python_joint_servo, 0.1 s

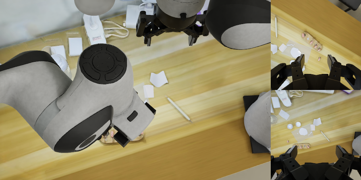R joints -7 -44 -12 -153 -8 111 32, 218 -140 317, 0 3 -100, -37 -93 -3, 85. L joints 0 -24 -3 -157 0 133 42, 129 35 208, 1 1 -100, -40 92 0, 51. Camera -92 78 999, 32 -14 -94, -40 -92 0
right.servo_j([-0.129, -0.767, -0.216, -2.678, -0.135, 1.945, 0.563])
right.gripper.move(0.085)
left.servo_j([-0.005, -0.415, -0.052, -2.733, -0.007, 2.313, 0.728])
left.gripper.move(0.051)

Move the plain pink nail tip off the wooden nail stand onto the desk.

right.servo_j([-0.163, -0.774, -0.267, -2.681, -0.181, 1.930, 0.490])
left.servo_j([-0.010, -0.264, -0.074, -2.721, -0.018, 2.441, 0.672])
left.gripper.move(0.040)
